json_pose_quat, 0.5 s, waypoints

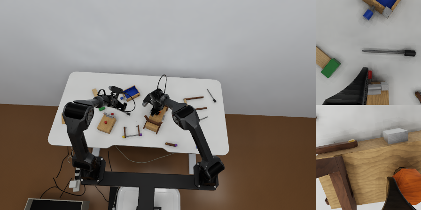R 388 -28 90, 0 0 -100, 86 -51 0, 35. L 394 231 147, 31 -12 -94, -34 -94 0, 99. Camera -146 -27 1200, 47 0 -89, 5 -100 2
{"right": {"position": [0.388, -0.028, 0.090], "rotation": [0.000, -0.868, -0.497, 0.001], "gripper": 0.035}, "left": {"position": [0.394, 0.231, 0.147], "rotation": [0.030, 0.971, -0.171, 0.166], "gripper": 0.099}}

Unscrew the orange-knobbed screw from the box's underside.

{"right": {"position": [0.388, -0.026, 0.091], "rotation": [-0.006, -0.484, -0.875, 0.000], "gripper": 0.000}, "left": {"gripper": 0.100}}
